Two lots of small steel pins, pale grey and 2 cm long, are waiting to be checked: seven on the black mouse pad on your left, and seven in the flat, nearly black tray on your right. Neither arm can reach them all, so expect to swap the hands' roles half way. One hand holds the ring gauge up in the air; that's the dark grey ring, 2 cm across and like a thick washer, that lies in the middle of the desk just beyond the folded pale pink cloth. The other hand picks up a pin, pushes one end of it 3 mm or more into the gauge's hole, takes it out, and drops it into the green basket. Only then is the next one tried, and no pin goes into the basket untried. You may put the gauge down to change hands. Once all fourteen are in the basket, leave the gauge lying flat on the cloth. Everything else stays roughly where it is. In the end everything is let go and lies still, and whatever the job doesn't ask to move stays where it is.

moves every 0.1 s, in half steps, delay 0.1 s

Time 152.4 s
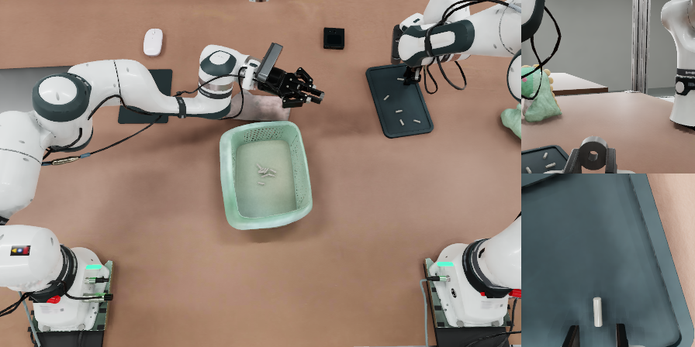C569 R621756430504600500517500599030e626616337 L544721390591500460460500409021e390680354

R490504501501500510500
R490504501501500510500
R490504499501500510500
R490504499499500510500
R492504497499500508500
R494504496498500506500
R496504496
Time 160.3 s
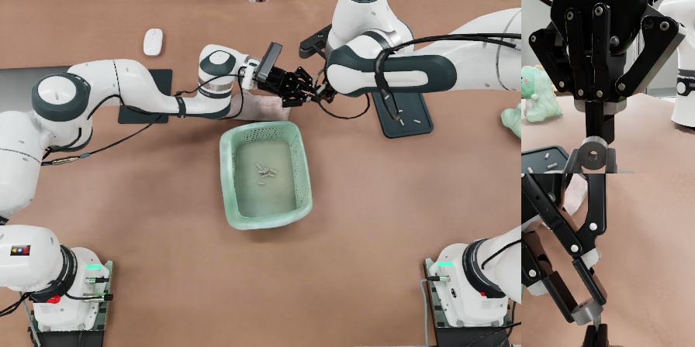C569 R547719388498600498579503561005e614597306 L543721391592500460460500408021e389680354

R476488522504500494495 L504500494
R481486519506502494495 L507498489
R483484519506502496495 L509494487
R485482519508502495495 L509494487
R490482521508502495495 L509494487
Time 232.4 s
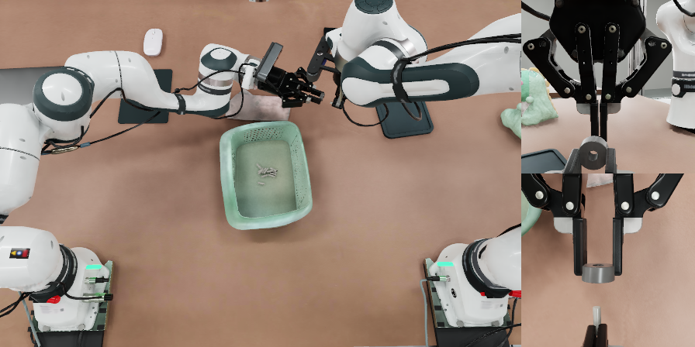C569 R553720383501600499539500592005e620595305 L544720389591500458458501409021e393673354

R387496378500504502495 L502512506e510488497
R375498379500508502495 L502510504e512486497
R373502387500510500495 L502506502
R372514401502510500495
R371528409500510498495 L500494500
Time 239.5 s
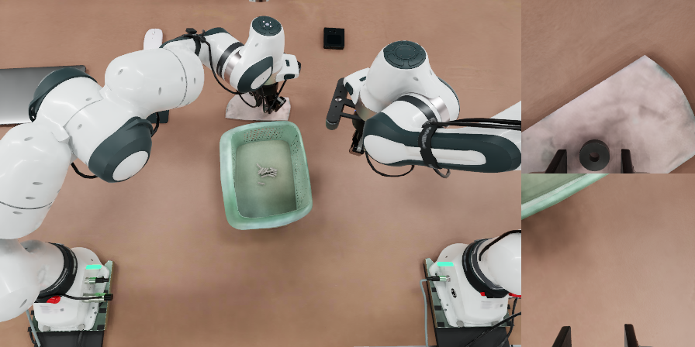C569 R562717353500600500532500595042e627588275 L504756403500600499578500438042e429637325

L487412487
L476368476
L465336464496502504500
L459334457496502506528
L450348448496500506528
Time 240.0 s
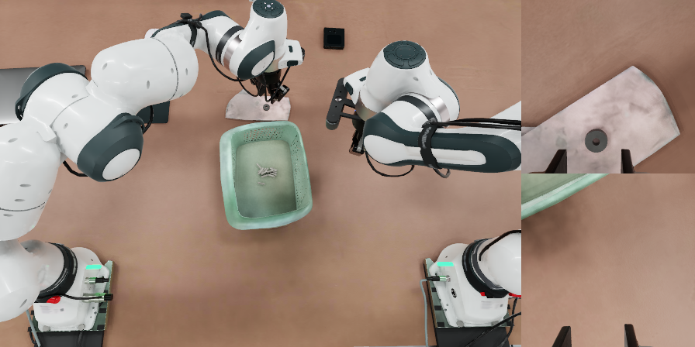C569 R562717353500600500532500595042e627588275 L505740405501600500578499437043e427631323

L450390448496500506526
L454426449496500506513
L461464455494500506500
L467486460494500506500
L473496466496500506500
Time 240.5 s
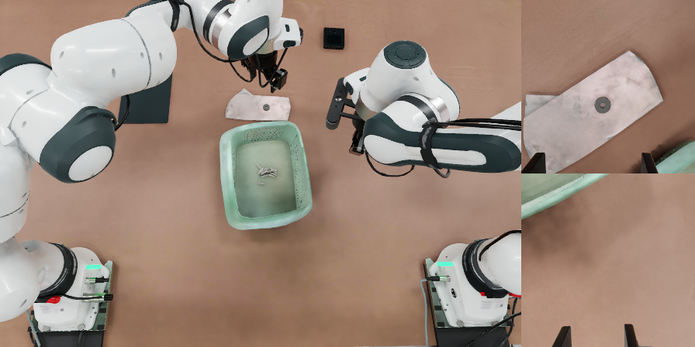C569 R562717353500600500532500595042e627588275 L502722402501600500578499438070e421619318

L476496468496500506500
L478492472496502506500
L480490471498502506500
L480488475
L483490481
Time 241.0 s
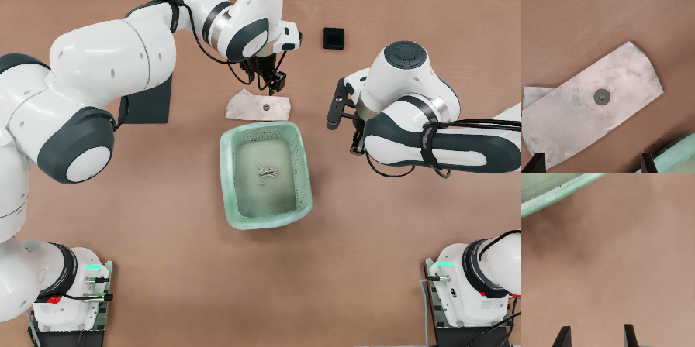C569 R563717353500600500532500595042e627588275 L501723399500600499578500437070e421618317

L485492489
L490496497
L496502502
L500504504
L504504504
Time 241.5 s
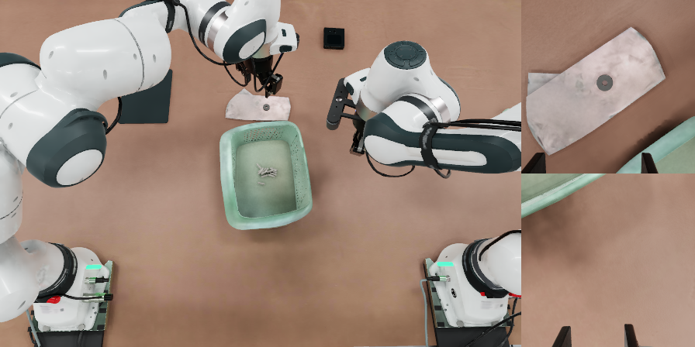C569 R563717353500600500532500595042e627588275 L498721397498600499578501437070e420616315

L506504504
L506504504
L506504504
L506504506
L506504506
L506504506
L506504506
L506504506
L506504506
L506502506
L504502506
L504500504
hold
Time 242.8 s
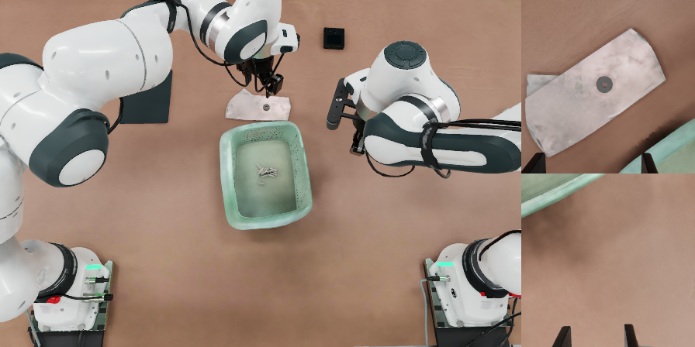C569 R563717353500600500532500595042e627588275 L499722397498600499578501437070e420616316

hold
hold
hold
hold
hold
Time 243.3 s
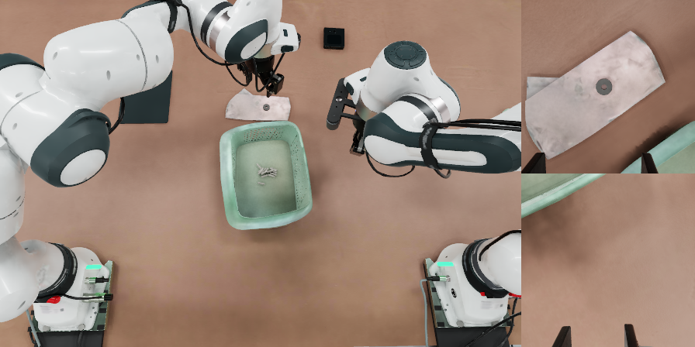C569 R563717353500600500532500595042e627588275 L499722398498600499578501437070e421617316

hold
hold
hold
hold
hold
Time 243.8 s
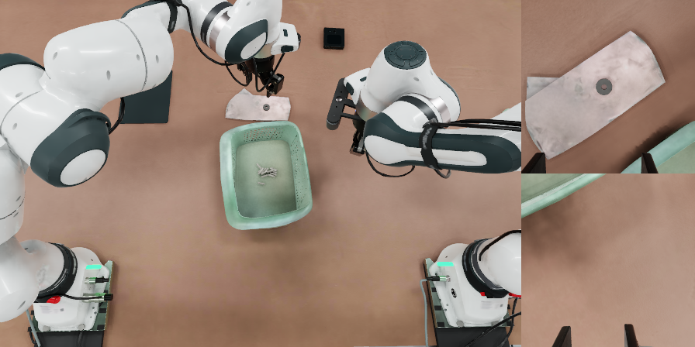C569 R563717353500600500532500595042e627588275 L499722398498600499578501437070e421617316

hold
hold
hold
hold
hold
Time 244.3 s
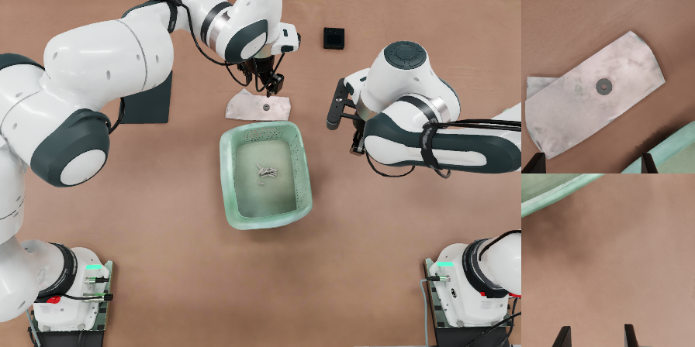C569 R563717353500600500532500595042e627588275 L499722398498600499578501437070e421617316

done
